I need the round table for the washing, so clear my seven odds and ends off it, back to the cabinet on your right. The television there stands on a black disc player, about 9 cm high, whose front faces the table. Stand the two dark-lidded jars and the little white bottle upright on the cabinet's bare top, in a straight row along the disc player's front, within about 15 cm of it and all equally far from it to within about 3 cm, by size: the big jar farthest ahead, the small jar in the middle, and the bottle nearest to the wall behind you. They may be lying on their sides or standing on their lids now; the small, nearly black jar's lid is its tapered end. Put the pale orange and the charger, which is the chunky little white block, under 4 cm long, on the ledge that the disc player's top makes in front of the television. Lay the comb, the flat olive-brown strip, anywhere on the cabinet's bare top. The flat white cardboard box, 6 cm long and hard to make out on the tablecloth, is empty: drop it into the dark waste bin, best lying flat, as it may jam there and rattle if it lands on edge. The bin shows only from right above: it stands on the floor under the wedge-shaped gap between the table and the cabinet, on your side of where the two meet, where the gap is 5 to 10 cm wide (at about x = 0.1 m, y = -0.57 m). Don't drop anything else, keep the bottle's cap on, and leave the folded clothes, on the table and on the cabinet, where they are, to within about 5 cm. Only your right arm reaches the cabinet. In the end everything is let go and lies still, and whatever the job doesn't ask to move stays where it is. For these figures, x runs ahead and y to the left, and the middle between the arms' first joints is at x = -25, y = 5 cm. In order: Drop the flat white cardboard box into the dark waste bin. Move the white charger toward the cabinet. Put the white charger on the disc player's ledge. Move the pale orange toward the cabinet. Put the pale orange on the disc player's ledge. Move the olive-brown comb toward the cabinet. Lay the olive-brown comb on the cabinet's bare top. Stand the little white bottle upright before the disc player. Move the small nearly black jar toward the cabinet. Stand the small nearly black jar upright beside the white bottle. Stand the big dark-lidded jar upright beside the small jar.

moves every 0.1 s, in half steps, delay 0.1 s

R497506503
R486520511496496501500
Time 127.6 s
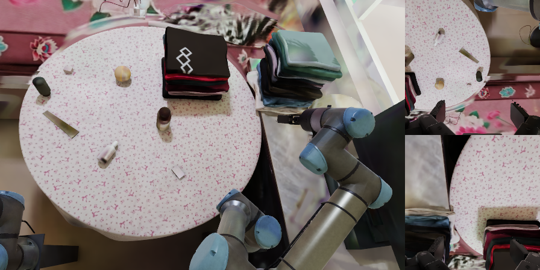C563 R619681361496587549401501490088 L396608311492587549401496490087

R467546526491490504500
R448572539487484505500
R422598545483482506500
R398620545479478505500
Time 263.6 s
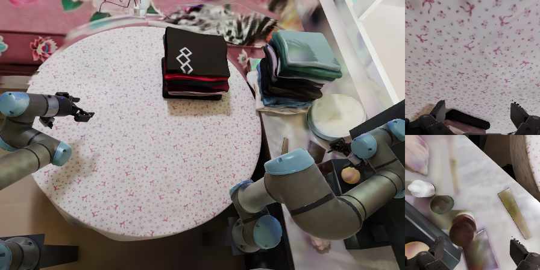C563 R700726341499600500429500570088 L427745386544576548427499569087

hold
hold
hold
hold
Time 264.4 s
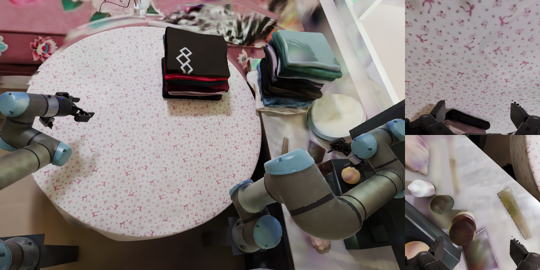C563 R700726341500600500429500570088 L427745386544576548427499569087

hold
hold
hold
hold
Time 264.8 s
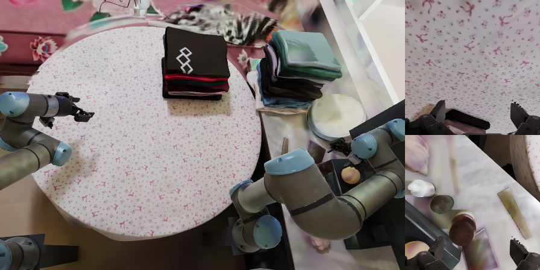C563 R700726341500600500429500570088 L427745386544576548427499569087

done
